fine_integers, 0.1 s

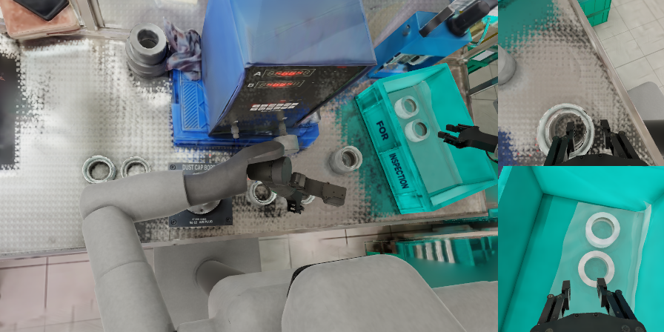R 403 -611 135, 54 32 -78, 50 -87 -1, 34. L 236 -161 63, -21 -60 -77, -94 33 0, 34. Camera 172 203 866, 19 -27 -94, -9 -96 25
40333,-61071,13549,-27137,-7237,-9480,3396,23577,-16094,6348,14562,-20660,5307,3397

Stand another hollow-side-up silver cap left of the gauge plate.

38977,-62114,16665,-27207,-6794,-9924,3416,23574,-16001,5290,14583,-20639,5247,2991
